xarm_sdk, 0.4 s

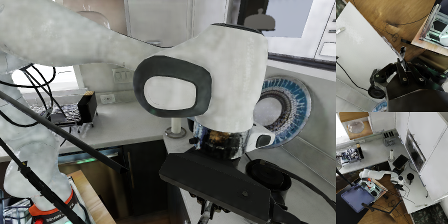R 238 -466 258, -4 -1 -100, -29 96 0, 15. Camera 26 -571 601, 61 66 -44, 72 -69 -2
arm.set_servo_cartesian([237.6, -465.8, 258.1, 179.8, -2.5, -163.0])
arm.set_gripper_position(142)

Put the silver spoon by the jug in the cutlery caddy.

arm.set_servo_cartesian([255.6, -400.3, 273.5, 182.1, -4.1, -156.4])
arm.set_gripper_position(3)
